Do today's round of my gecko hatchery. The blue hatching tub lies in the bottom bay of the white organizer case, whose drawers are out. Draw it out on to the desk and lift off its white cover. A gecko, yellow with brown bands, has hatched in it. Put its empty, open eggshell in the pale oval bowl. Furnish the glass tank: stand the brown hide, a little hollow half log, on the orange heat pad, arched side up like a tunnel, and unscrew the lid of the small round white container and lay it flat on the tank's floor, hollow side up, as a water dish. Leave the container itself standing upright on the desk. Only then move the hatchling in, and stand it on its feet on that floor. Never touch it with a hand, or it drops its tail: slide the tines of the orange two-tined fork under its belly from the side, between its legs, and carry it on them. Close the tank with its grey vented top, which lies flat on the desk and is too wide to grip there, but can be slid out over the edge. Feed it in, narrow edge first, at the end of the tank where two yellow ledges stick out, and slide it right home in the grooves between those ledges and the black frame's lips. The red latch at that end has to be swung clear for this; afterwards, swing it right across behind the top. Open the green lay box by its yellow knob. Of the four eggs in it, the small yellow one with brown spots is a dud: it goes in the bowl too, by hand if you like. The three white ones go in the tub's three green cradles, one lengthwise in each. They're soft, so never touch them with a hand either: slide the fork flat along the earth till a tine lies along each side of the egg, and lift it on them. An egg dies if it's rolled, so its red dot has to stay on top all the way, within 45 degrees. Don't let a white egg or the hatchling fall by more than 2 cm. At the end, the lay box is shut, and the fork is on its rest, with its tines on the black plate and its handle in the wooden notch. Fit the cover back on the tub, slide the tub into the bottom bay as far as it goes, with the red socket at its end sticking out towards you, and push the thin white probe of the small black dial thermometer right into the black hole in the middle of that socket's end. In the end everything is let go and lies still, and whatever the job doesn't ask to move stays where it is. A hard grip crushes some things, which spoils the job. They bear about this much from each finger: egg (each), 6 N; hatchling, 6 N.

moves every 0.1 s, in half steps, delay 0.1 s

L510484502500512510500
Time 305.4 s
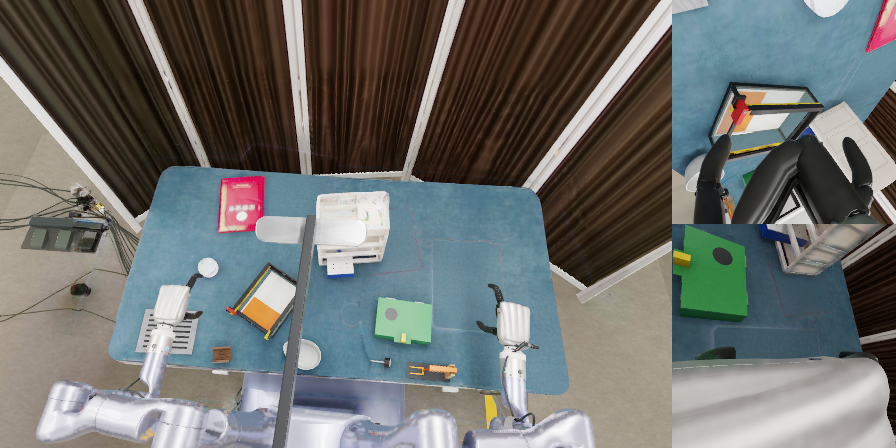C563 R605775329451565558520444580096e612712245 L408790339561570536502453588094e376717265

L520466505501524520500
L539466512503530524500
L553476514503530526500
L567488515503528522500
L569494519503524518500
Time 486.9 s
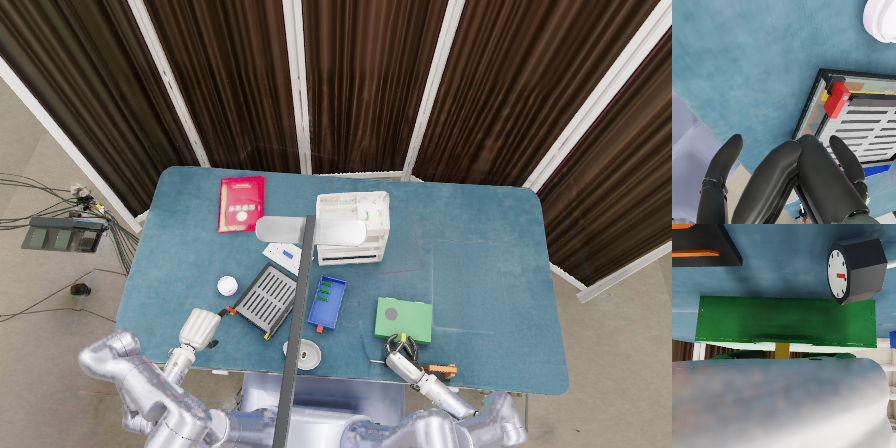C563 R556815316518550585402504519010e596748255 L422805320547588508532475591074e391726291

R500502498500500500494
R500500500500500500493
R500500500498500500493
hold
R502486502484500501493
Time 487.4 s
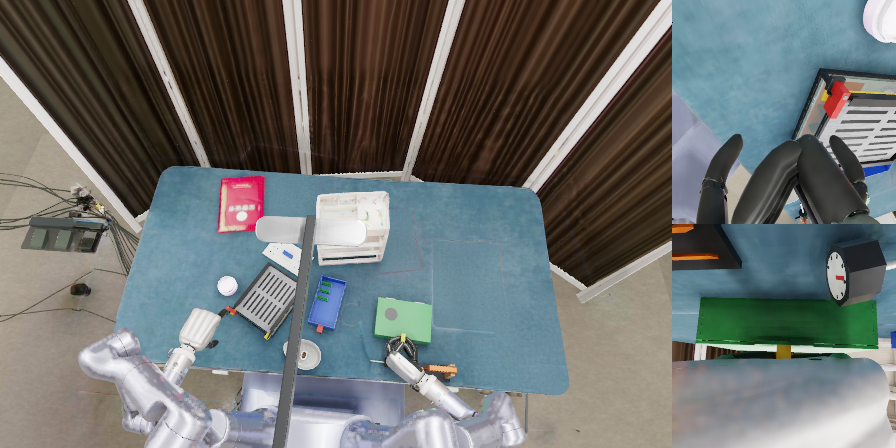C563 R555815316518550585402504519011e598745257 L422805319547588508532475591074e391726291

R502470506470500503493
R502464510466498504492
R503464512466498504492
R505464514466500502492
R505464516466500502492
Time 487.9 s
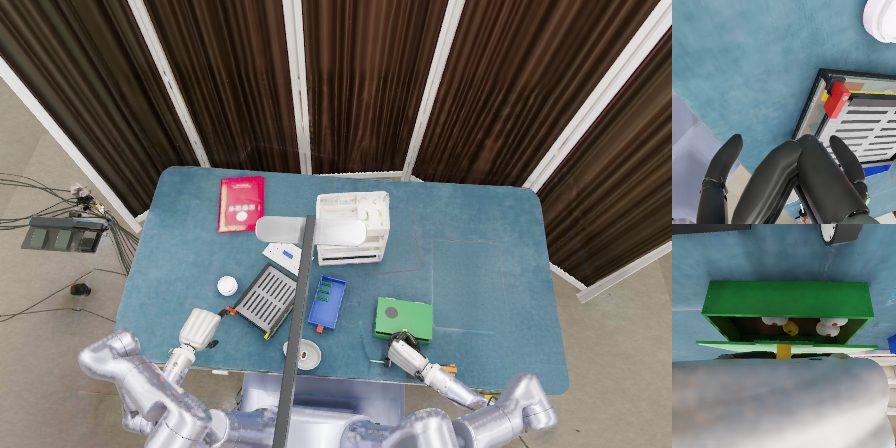C563 R556807318515574565402504518011e605725266 L422805320547588508532475591074e391726291

R505466520466498502492
R505466522466498502492
R505468524468498501492
R505468526468498501492
R507470530468498501492
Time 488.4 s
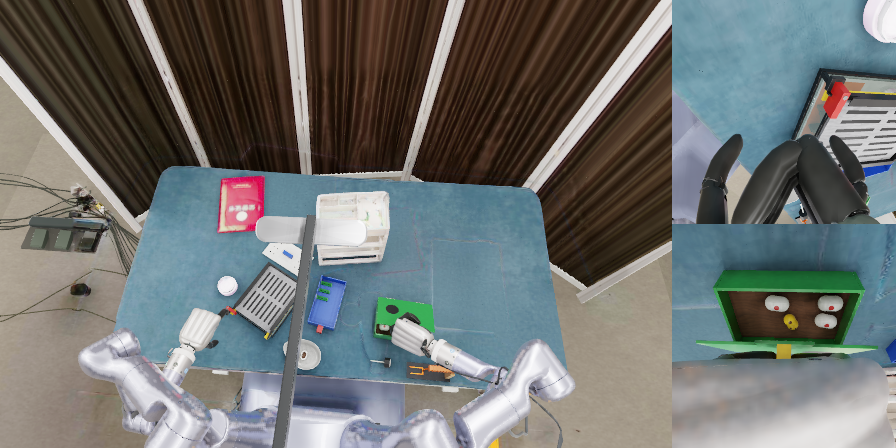C563 R556799323511592537401505516011e602704277 L422805320547588508532475591074e391726291

R507472532470498501492
R505472532470498501492
R506474534470498501492
R506476536470498501492
R506478538470498501492
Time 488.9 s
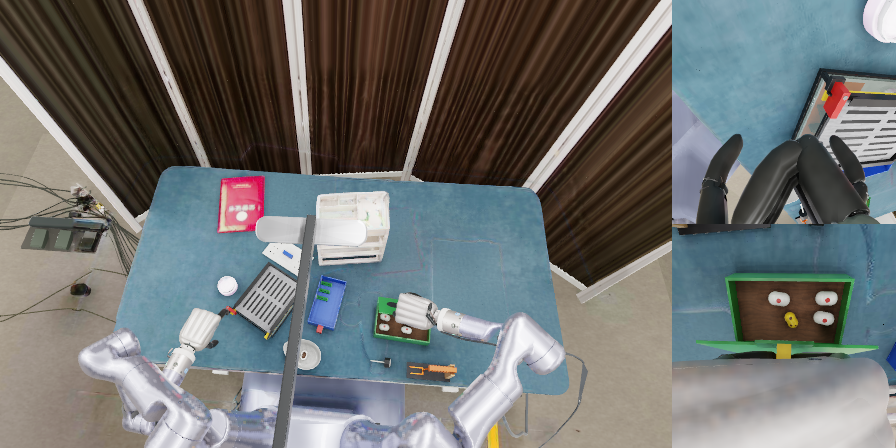C563 R558793331507600505401506515011e593694288 L422805320547588508532475591074e391726291

R504480540470496503492
R502482540470496503492
R502486538472496503492
R502488538470496505492
R499492524484496503526
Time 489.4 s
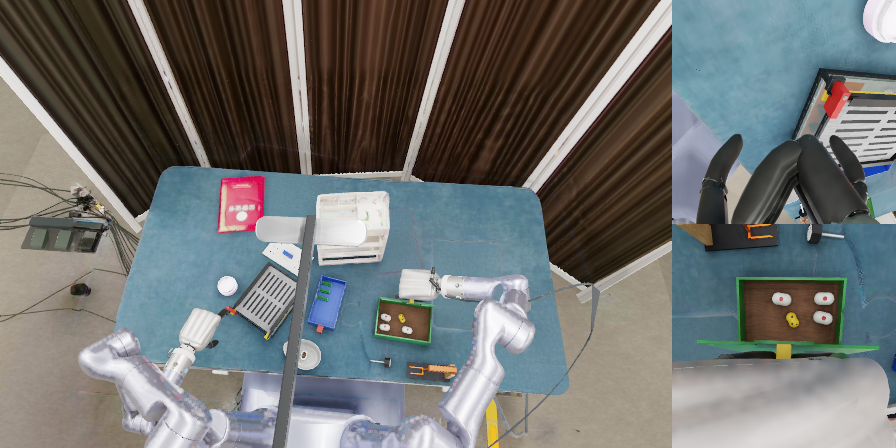C563 R560790340503596473401507513011e586699296 L422805320547588508532475591074e391726291

R494496506500496502526
R496496500502500502517
R498498502502502500506
R502496504
R500494504
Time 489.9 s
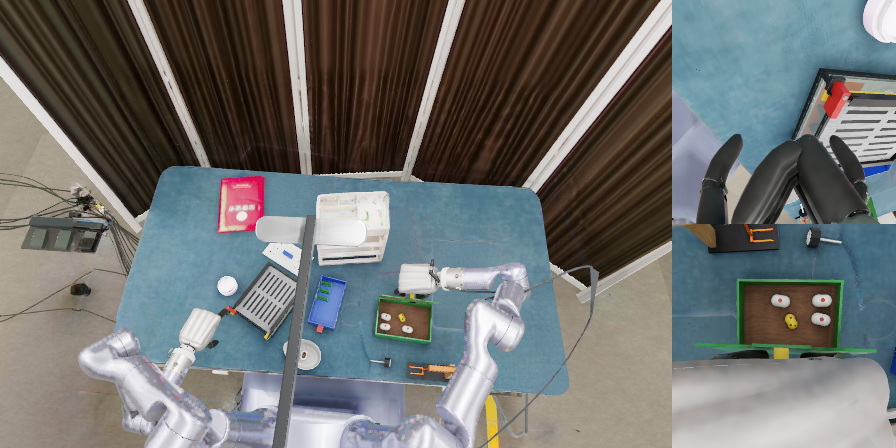C563 R559789341503596473401507511029e584703297 L422805320547588508532475591074e391726291

R500498502
R500478494
R499456484
R497476468
R496508450
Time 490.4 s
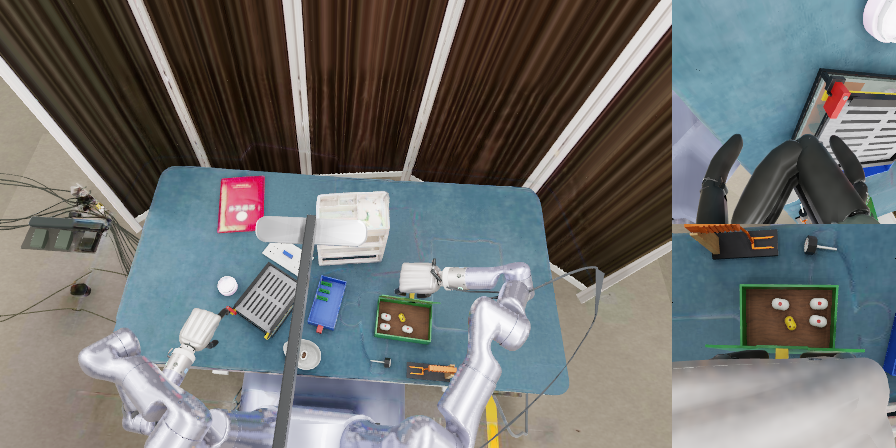C563 R558784338503597475401506511029e584698296 L422805320547588508532475591074e391726291

R499532470
R502540506
R503524524504500502500
R503502528508500502500
R504492534510502500500
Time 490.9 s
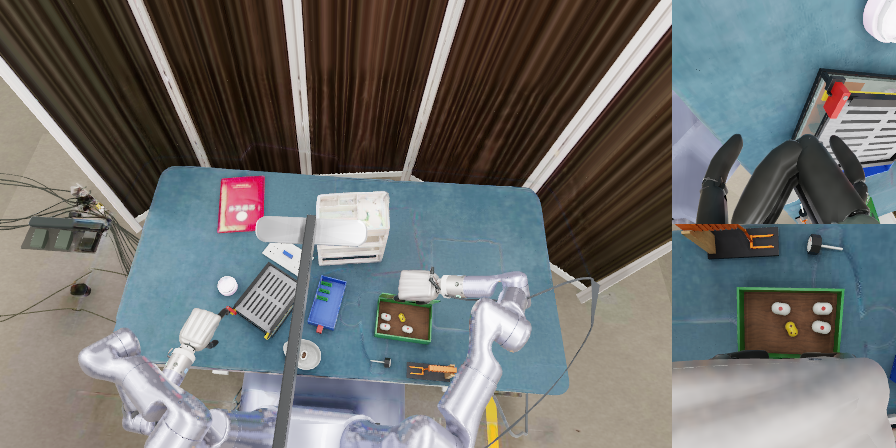C563 R559790338503597477401506511029e585700296 L422805320547588508532475591074e391726291

R502494534512500497500
R504496536512500497500
R504498536512500499500
R501498532512502499500
R503498526510502500500
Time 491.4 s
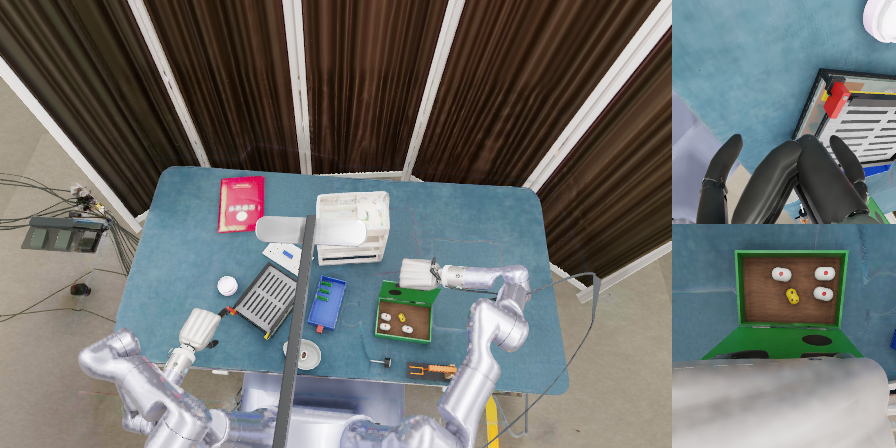C563 R560788347505599488401507512029e585700296 L422805320547588508532475591074e391726291

R500472506
R497448484
R500460490
R502488498
R500502496
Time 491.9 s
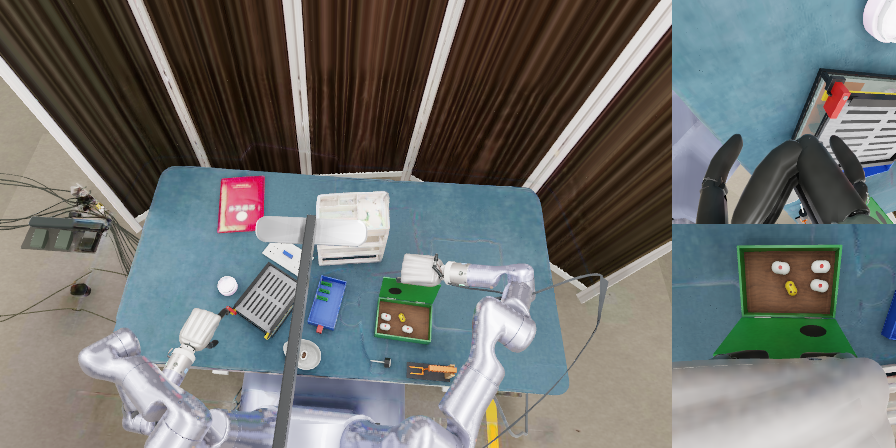C563 R560781347505599491401506513029e585694295 L422805320547588508532475591074e391726291

hold
hold
hold
hold
hold
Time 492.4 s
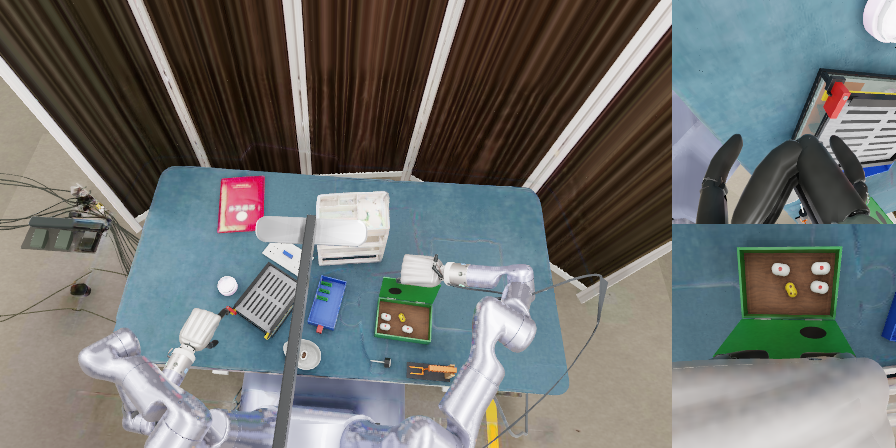C563 R560781347505599490401506513029e585693295 L422805320547588508532475591074e391726291

R502492496498514504500
R502486492494528508500
R507490484494534510500
R509498478494534510500
R514510465492536510500
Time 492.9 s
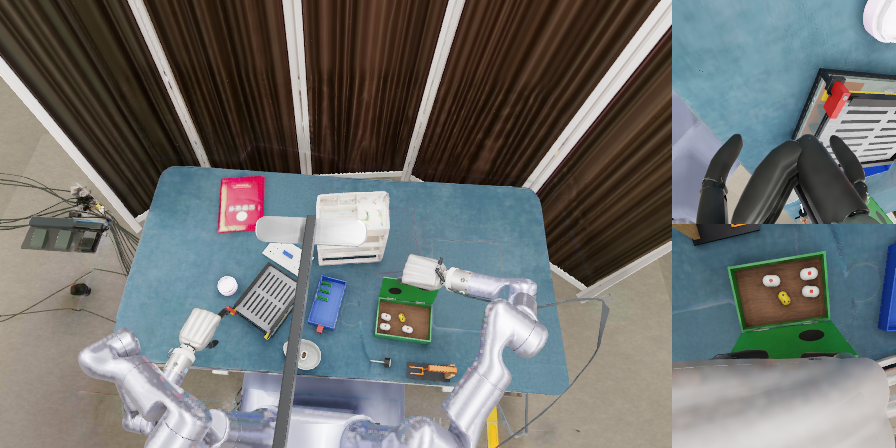C563 R560780343496599486406501534029e588688290 L422805320547588508532475591074e391726291

R514516461495536512500
R516522453493536512500
R516524451490536510500
R518524447492536510500
R517526445493536512500
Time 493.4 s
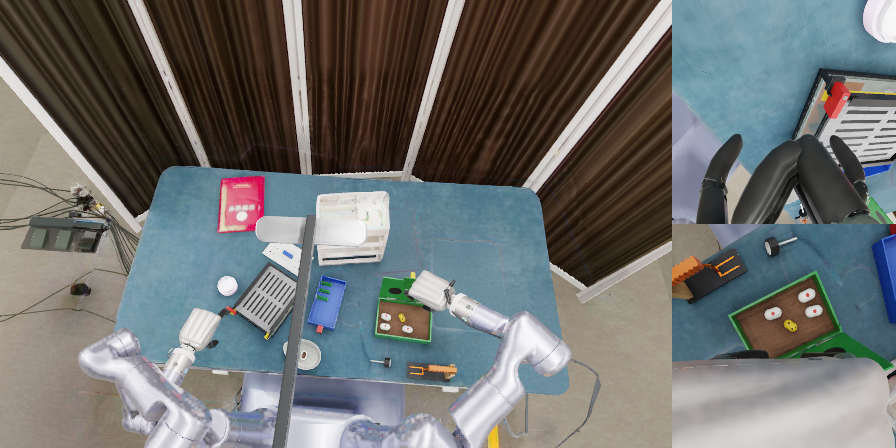C563 R564786331482597484421495561029e595686282 L422805320547588508532475591074e391726291

R519528441491536512500
R517526441493536512500
R517524439493536512500
R515526439493536512500
R515526439493536512500
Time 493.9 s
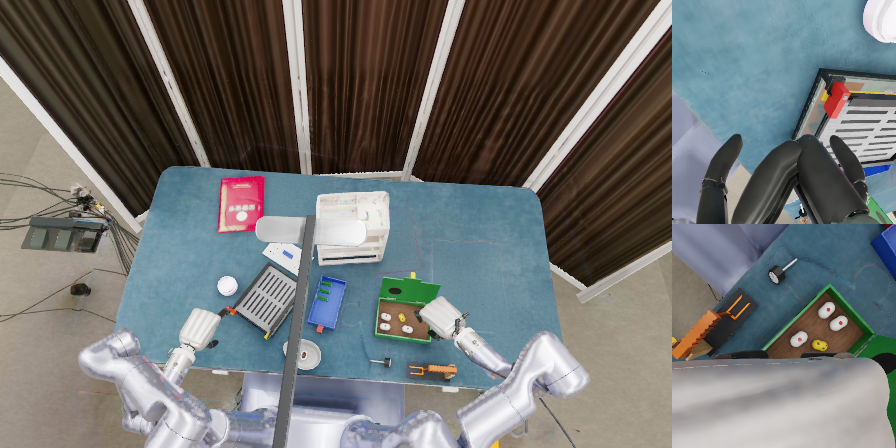C563 R568792315468594486444493583029e602691274 L422805320547588508532475591075e391726291

R515524439493538514500
R515522441493536512500
R513522445493536512500
R509512470494522508500
R507512474494520508500
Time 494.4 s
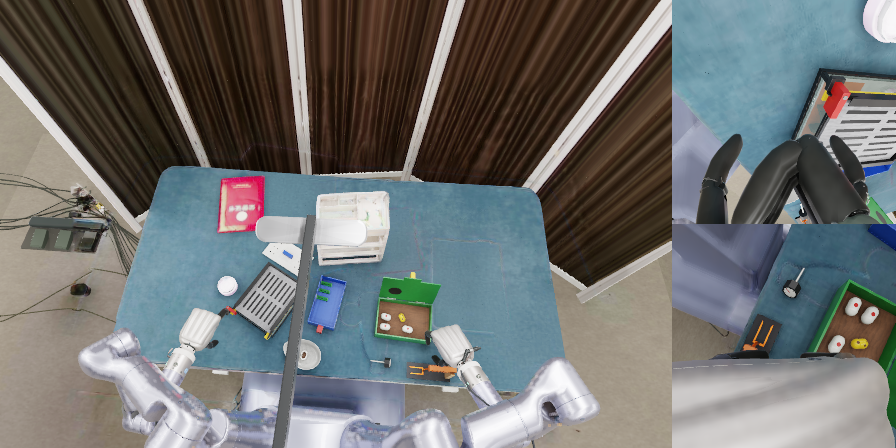C563 R572798302456589491470495595029e608699264 L422805320547588508532475591075e391726291

R507512470496526508500
R507514470496522506500
R505512480496520508500
R503512484496522508500
R501512484496520508500
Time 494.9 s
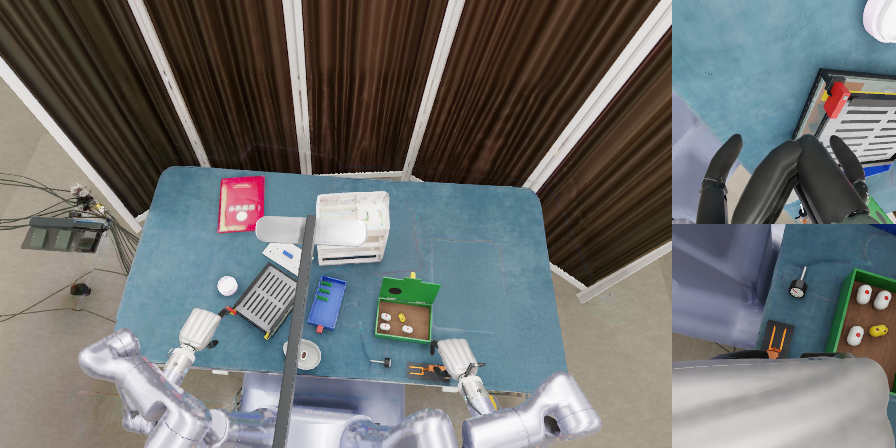C563 R573801296450586497489497599029e610704259 L422805320547588508532475591075e391726291

R502508490498514506500
R502508494498516504500
R500512494496518506500
R500514494496518508500
R502514494496518506500
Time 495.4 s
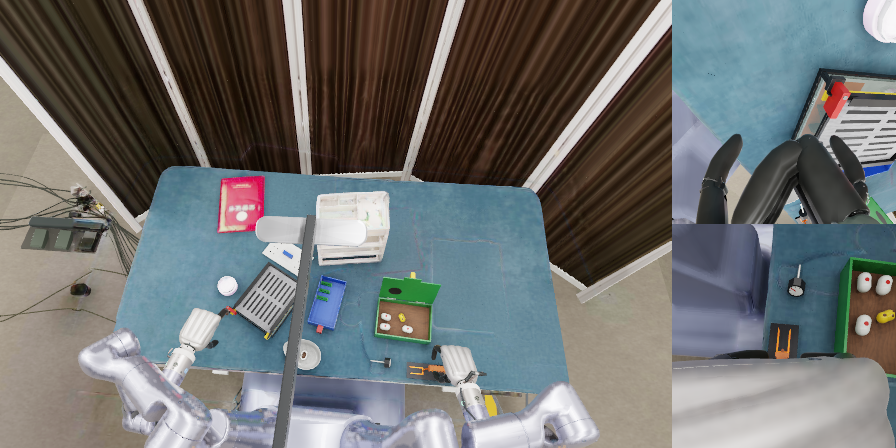C563 R574803294446584502503499600029e611709256 L422805320547588508532475591075e391726291

R500508496498512504500
hold
hold
hold
R500512500
R500522500
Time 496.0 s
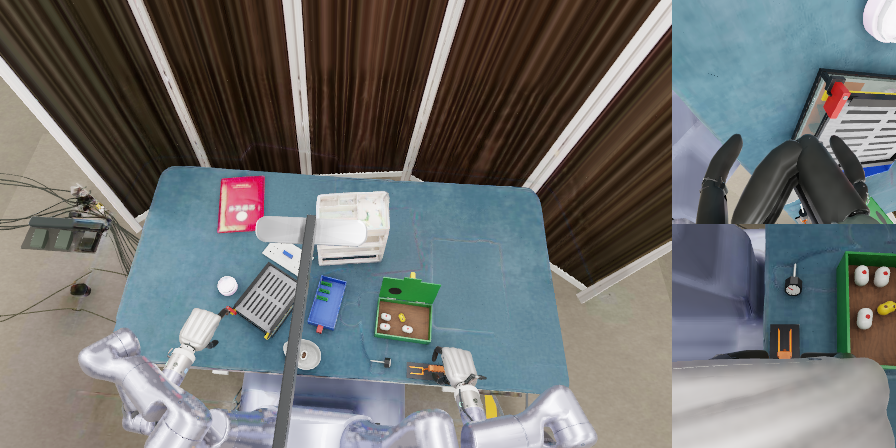C563 R574805294445583505508500600029e611712255 L422805320547588508532475591075e391726291

R500524500
R498518500
R498514500
R500514500
R500516498
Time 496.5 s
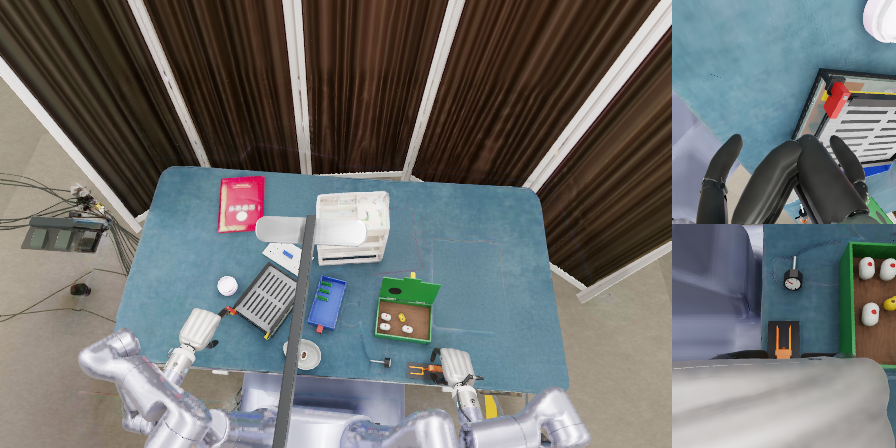C563 R574810294445583505508500600029e611716255 L422805320547588508532475591075e391726291

R500516498
R498512500
R500506500498502502469
R500502498498502502469
R500500500500500500490
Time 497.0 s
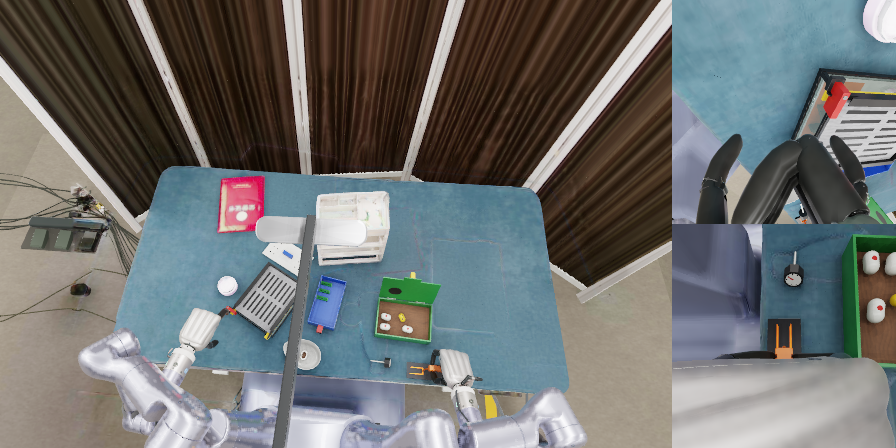C563 R574812294444583505509500600014e611717255 L422805320547588508532475591075e391726291

R500500500500500500490
R500500500500500500490
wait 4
R500486500
R500470500
R502462500
R502462502
R502478502
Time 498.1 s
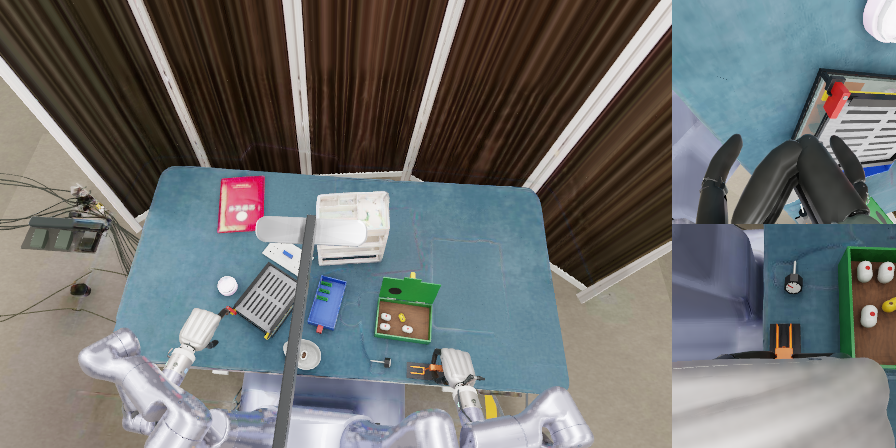C563 R574805293444583504509501600014e611713255 L422805320547588508532475591075e391726291

R502492502
hold
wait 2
R501482516500504500490
R501464532500510500490
R505470554502512500490
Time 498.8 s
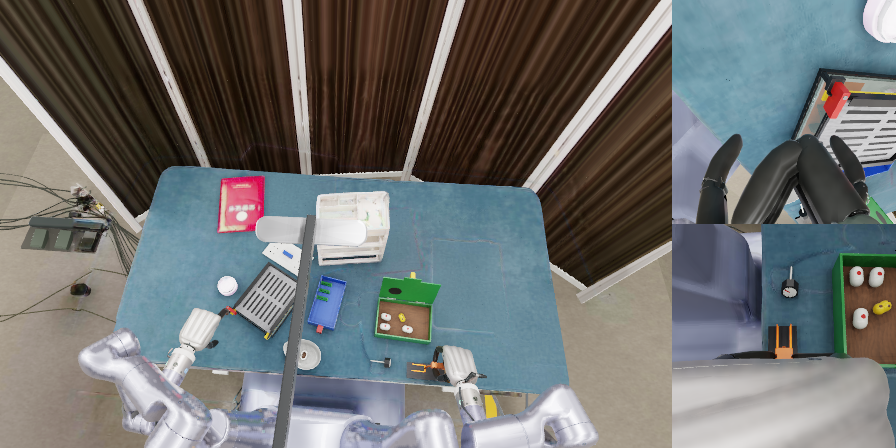C563 R574801296444583506512501599014e611709257 L422805320547588508532475591075e391726291

R507484566500512500490
R506490554500508500490
R504492548500506500490
R504498546500508500490
R502496546500506500490
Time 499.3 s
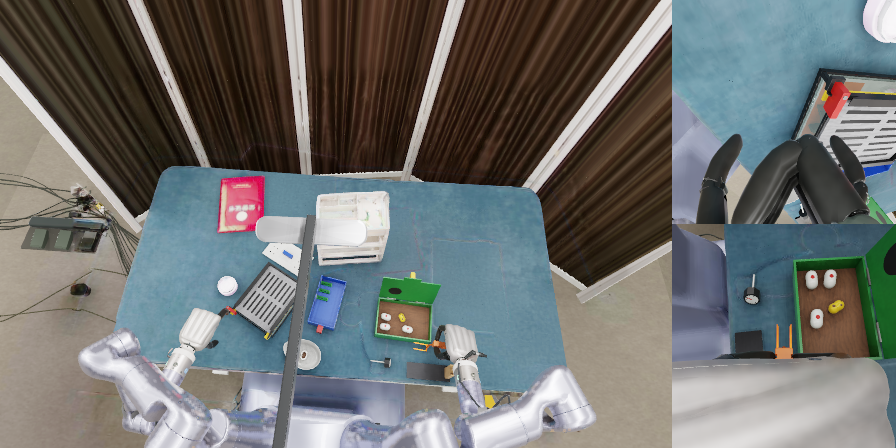C563 R576798311445583511520500598014e609705264 L422805320547588508532475591075e391726291

R502498534498506500490
R501498522
R501506516500504500490
R503510514
R501510512500504502490
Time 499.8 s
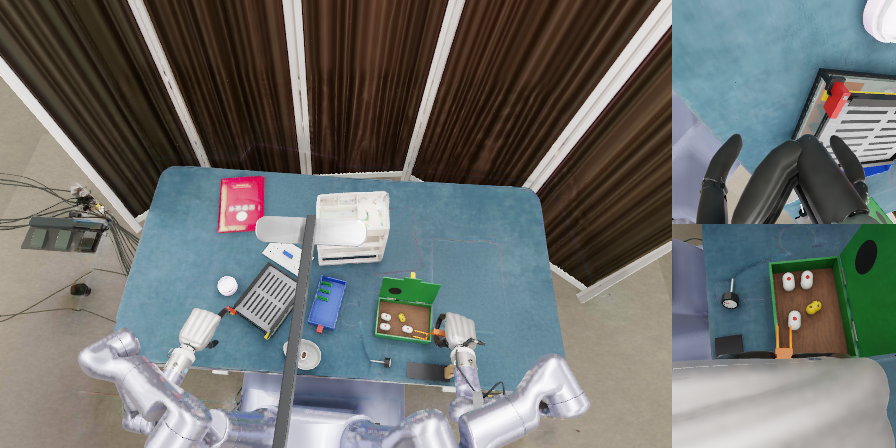C563 R576799317446583513524501597014e608704268 L422805320547588508532475591075e391726291

R499510512
R499512512500504500490
R499512512
R498510510500504500490
R498504506
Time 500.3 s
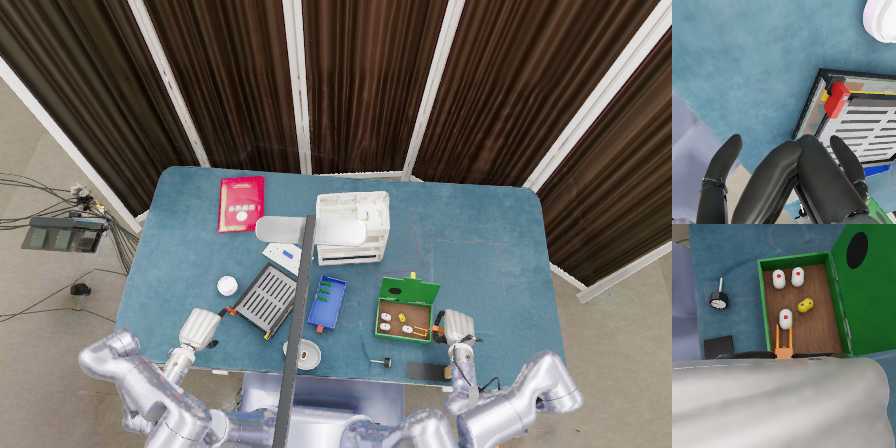C563 R576801319446583515527501596014e607707270 L422805320547588508532475591075e391726291

hold
hold
hold
R504518498500498502490
R510536494
R508538490
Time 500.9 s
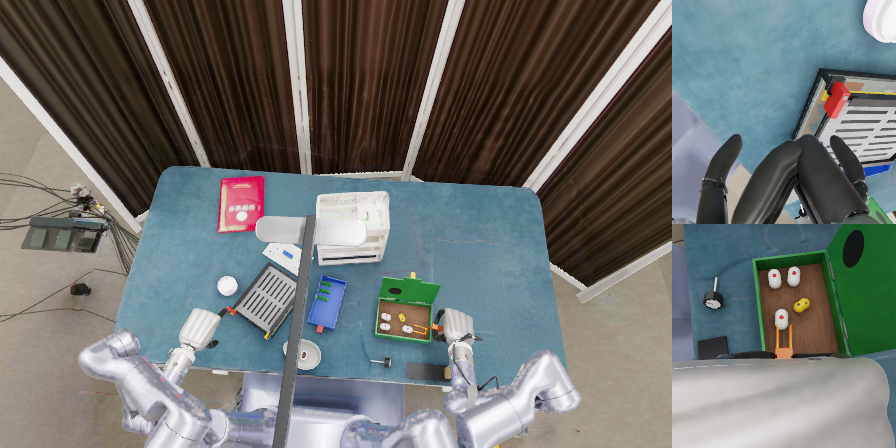C563 R578804320446583515527500596014e607709270 L422805320547588508532475591075e391726291

R500530494
R498520498
R500514496
R492506500
R484502505
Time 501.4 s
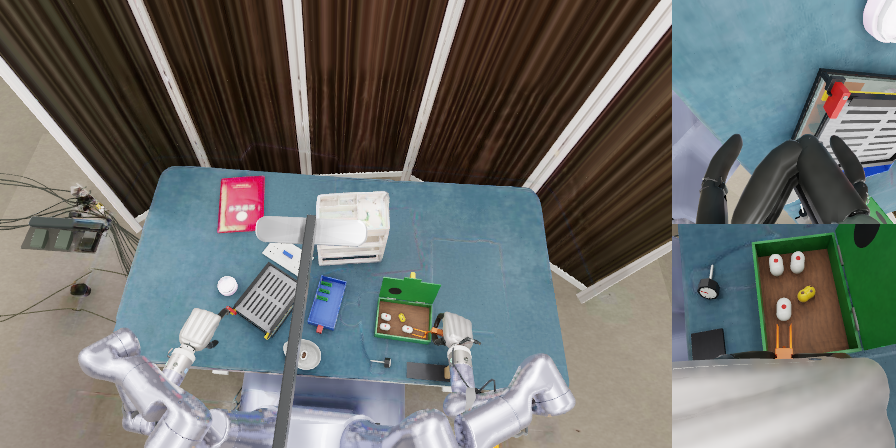C563 R577809319446583514527501596014e607714270 L422805320547588508532475591075e391726291

R480500507
R482500505
R484500505
R482500505
R488500503
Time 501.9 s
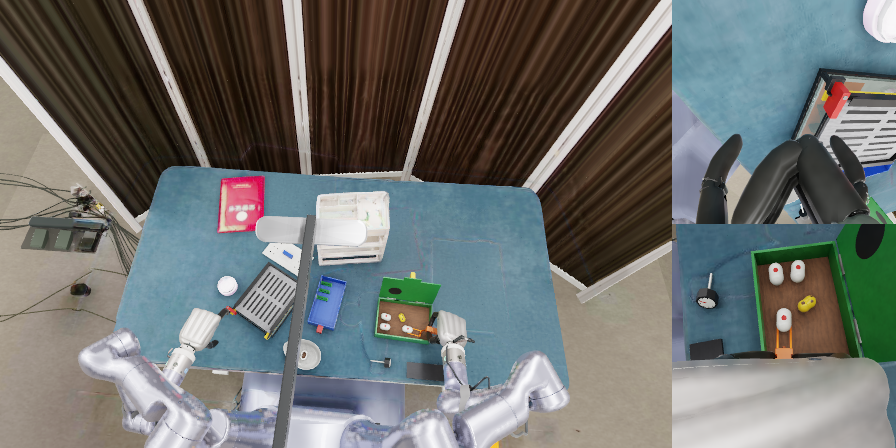C563 R573809321446583514527501596014e606716272 L422805320547588508532475591075e391726291

R490500502
R488500503
R488500503
R490500502
R488500505
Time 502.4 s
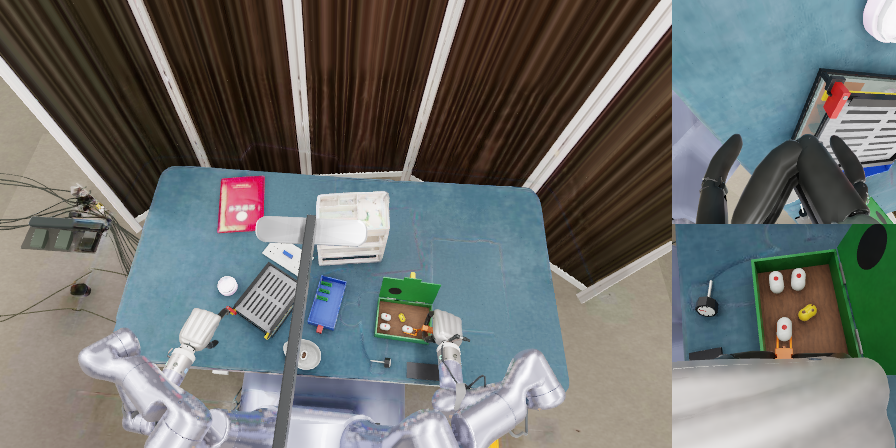C563 R571809321446583514527501596014e605718273 L422805320547588508532475591075e391726291

R488500503
R494500500
hold
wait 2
R500494500
R500490502
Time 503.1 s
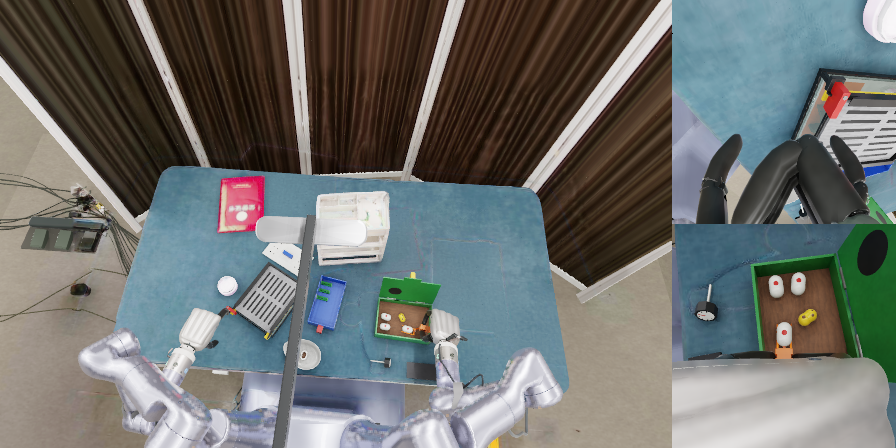C563 R569809321445582514527501596014e605717273 L422805320547588508532475591075e391726291

R506472502
R510458500
R514450505500496500490
R516450509500490500490
R512444533502480500490
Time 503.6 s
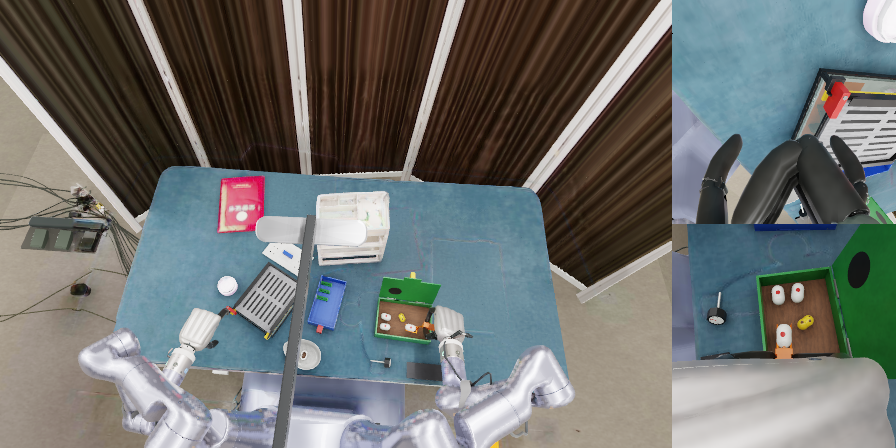C563 R571799322444582513524501597014e605706273 L422805320547588508532475591075e391726291

R504440552502472500490
R483448557502474498490
R462464548500478496490
R465478532500486500490
R461484526500492500490
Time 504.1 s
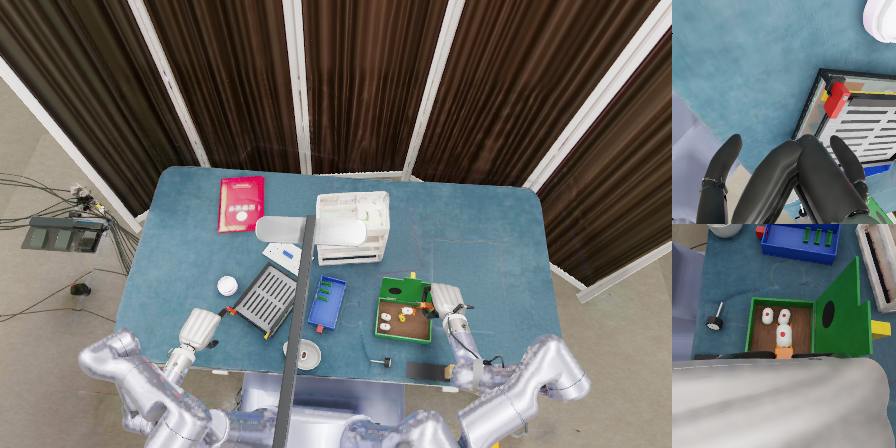C563 R565788334443582502504500600014e601690276 L422805320547588508532475591075e391726291

R447490524500492500490
R445492521500492500490
R449498514
R439500517
R445500513500498502490
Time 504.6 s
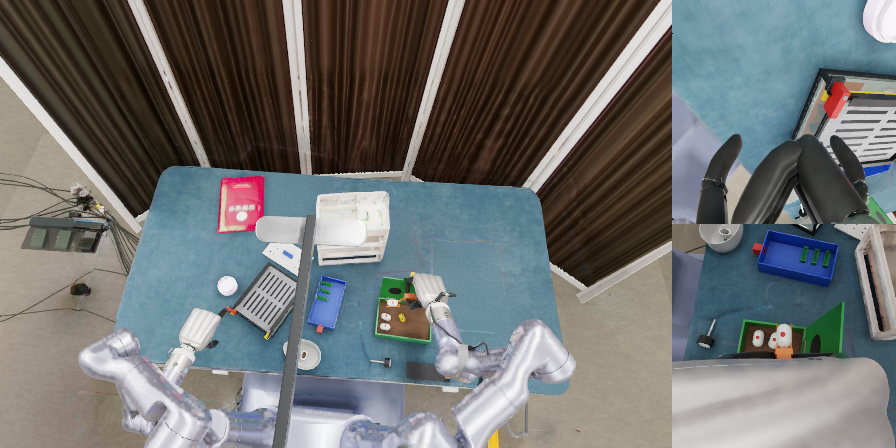C563 R552786339444583499500501600014e595690284 L422805320547588508532475591075e391726291

R447504512
R441508515
R445506513500502502490
R449510514
R441514519500506500490
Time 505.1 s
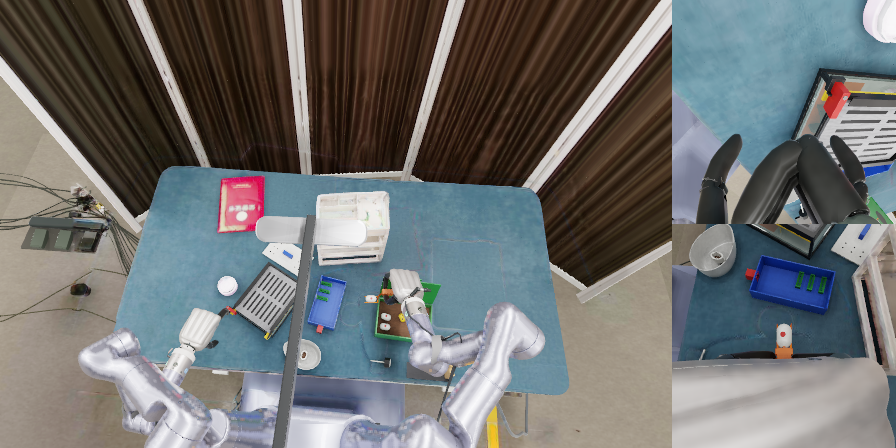C563 R538788342443582500501501600014e586697294 L422805320547588508532475591075e391726291

R447510514
R451514516500506500490
R447522524502508500490
R449518516500504502490
R457522518500508500490
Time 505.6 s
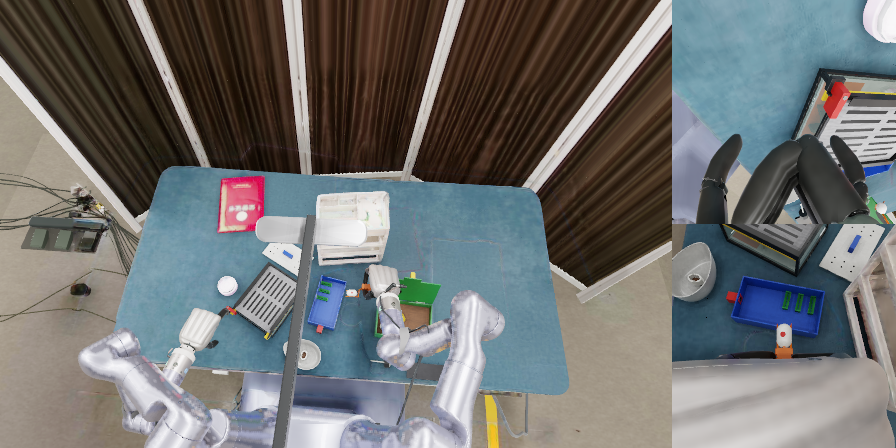C563 R524793347443582502505501600014e573706303 L422805320547588508532475591075e391726291

R451528530500512500490
R453524520500508500490
R463526520500510500490
R467530524500512500490
R467530522500510500490
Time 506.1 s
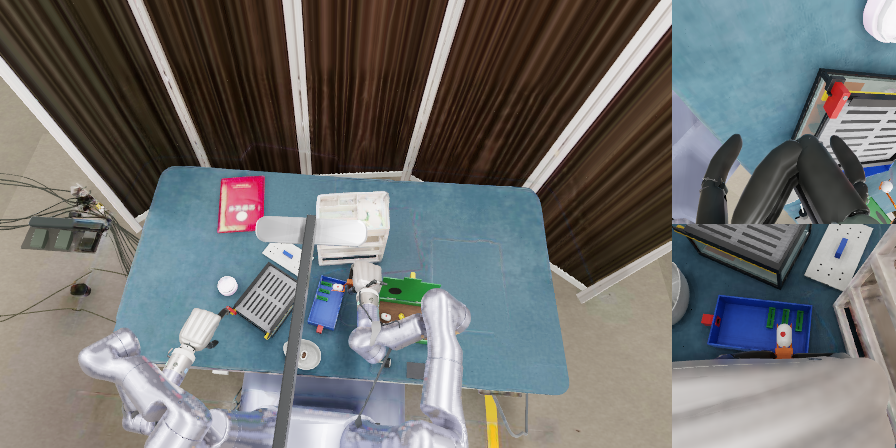C563 R514800354443582508516501599014e561714307 L422805320547588508532475591075e391726291

R479520515
R486518511500506500490
R490518510500508500490
R490518508
R492514508500504500490
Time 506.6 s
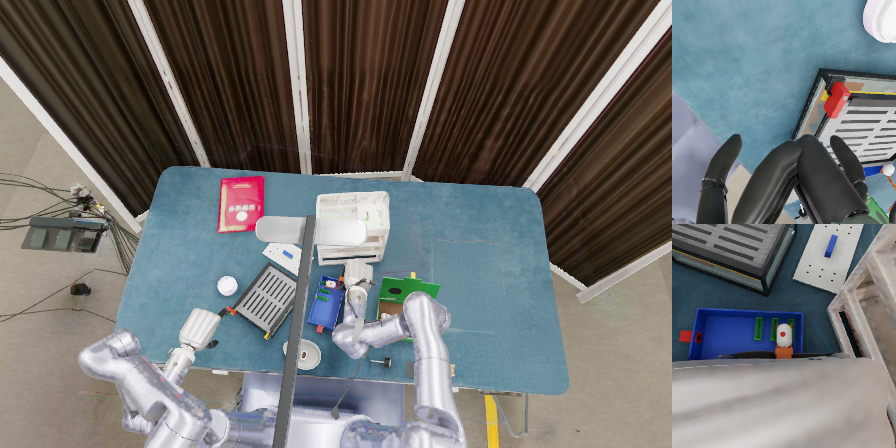C563 R510805357444582512521500598014e554720307 L422805320547588508532475591075e391726291

R492512506500504500490
R492512504500504500490
R494512506500504500490
R494512506498504500490
R496508504
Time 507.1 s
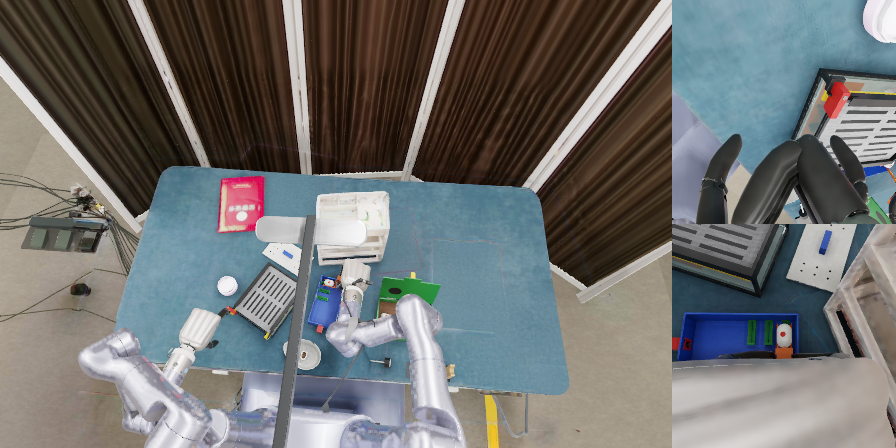C563 R508808358445582514525501597014e551723307 L422805320547588508532475591075e391726291

R496504500
R498500500
R500500502
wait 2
R496504502
R492510504
